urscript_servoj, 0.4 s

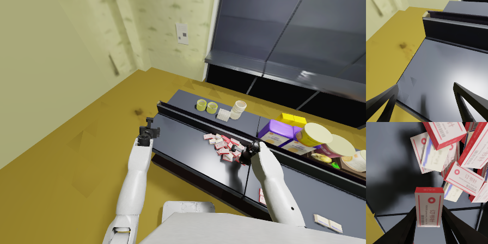R joints 8 -18 -1 96 71 -34 88, 416 -344 86, -1 1 -100, 84 -55 -1, 38. L joints -5 9 1 -96 0 40 1, 605 294 178, 79 7 -61, -1 -99 -14, 89. Torso joints -135. Base. Camera 158 60 896, 58 1 -82, 2 -100 0
servoj([0.1412, -0.3194, -0.0232, 1.6763, 1.2308, -0.5924, 1.5369]) # right
rq_move(147) # right
servoj([-0.0828, 0.1508, 0.0108, -1.6831, -0.0011, 0.6942, 0.0165]) # left
rq_move(3) # left
set_torso([-0.135])
set_base([0.000, 0.000, 0.0000])

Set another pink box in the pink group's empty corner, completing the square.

servoj([0.1423, -0.3424, 0.0042, 1.6819, 1.2207, -0.6018, 1.5380]) # right
rq_move(155) # right
set_base([0.000, 0.000, -0.0001])
